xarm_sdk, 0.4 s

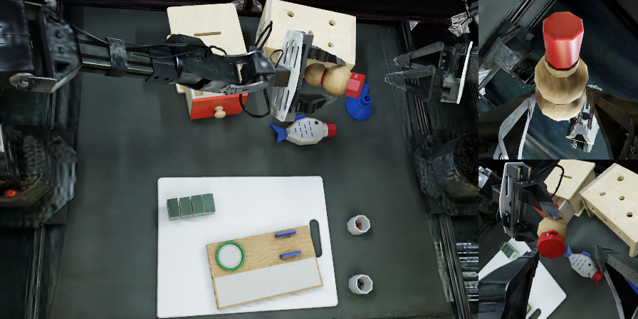R 106 -192 290, 38 78 -50, 71 -59 -39, 62. L 112 -108 232, 18 -94 -28, 71 -8 70, 52. Camera -252 200 863, 32 -18 -93, -6 -98 17
right.set_servo_cartesian([105.8, -192.2, 290.2, -142.0, -51.0, 19.3])
right.set_gripper_position(843)
left.set_servo_cartesian([112.4, -107.6, 232.4, 112.1, 40.8, 25.7])
left.set_gripper_position(709)

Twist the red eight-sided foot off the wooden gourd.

right.set_servo_cartesian([106.2, -187.6, 278.9, -144.8, -49.8, 22.0])
right.set_gripper_position(849)
left.set_servo_cartesian([125.2, -118.1, 230.4, 107.1, 45.6, 25.6])
left.set_gripper_position(541)
